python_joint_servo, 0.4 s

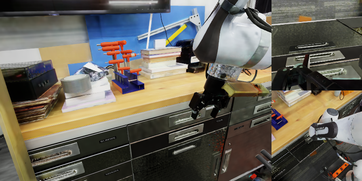R joints -64 -8 70 -151 39 154 -29, 453 37 284, 14 17 -98, 1 99 17, 88. Camera 98 383 576, 91 -23 -34, -27 -96 -8
arm.servo_j([-1.124, -0.135, 1.215, -2.643, 0.684, 2.690, -0.500])
arm.gripper.move(0.088)

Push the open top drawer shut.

finish()
